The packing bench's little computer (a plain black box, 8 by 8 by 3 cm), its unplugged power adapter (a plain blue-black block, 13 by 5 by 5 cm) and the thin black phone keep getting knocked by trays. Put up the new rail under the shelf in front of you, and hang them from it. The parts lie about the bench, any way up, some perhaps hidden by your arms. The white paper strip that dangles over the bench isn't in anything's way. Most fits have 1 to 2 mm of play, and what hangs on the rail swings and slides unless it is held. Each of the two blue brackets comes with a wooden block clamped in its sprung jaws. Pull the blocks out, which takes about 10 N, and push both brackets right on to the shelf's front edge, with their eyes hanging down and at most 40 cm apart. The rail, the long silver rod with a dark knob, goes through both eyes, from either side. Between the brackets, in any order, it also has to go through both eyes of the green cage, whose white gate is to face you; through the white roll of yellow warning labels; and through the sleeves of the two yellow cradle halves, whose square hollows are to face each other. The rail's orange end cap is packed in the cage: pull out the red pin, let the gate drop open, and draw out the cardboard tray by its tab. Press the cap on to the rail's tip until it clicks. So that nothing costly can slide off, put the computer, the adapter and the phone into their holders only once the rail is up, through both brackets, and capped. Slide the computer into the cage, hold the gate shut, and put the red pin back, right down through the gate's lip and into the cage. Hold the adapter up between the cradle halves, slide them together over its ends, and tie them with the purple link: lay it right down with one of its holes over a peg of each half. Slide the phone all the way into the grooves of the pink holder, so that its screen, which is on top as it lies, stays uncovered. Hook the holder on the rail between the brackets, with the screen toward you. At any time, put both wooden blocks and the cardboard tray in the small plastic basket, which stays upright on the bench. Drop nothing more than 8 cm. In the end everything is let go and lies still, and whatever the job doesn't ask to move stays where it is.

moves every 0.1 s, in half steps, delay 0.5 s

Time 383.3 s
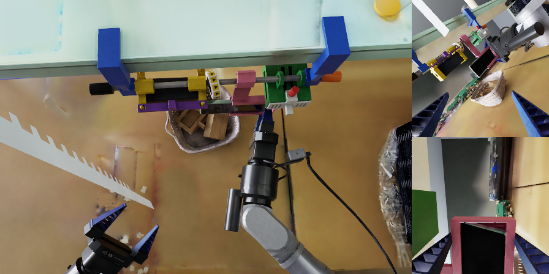C576 R538687318521501598500600499094e571674198 L464684248571485569560565453102e382637200

R501512504502500499490
R501508502
R503504501
hold
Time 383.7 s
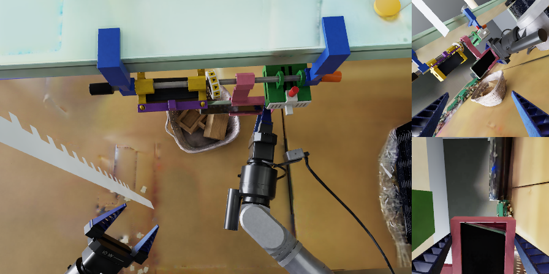C576 R538689318522500598500600500094e570674199 L464684248571485569560565453102e382637200

hold
hold
hold
hold
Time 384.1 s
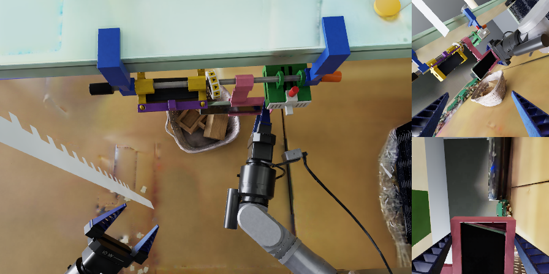C576 R538691319521499598499600501094e571673202 L464684248571485569560565453102e382637200

hold
hold
hold
hold
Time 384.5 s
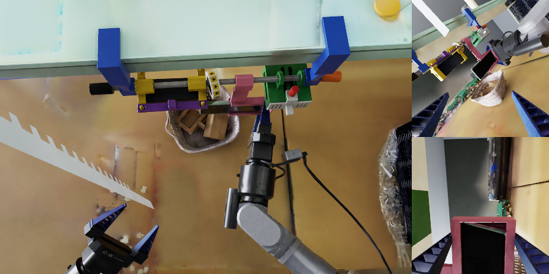C576 R538691319521499598500600502094e570673202 L464684248571485569560565453102e382637200

hold
R502504499500500500514
R502504499500500500510
R502504499500500500508
hold
R492500471
R487500441
R488502458
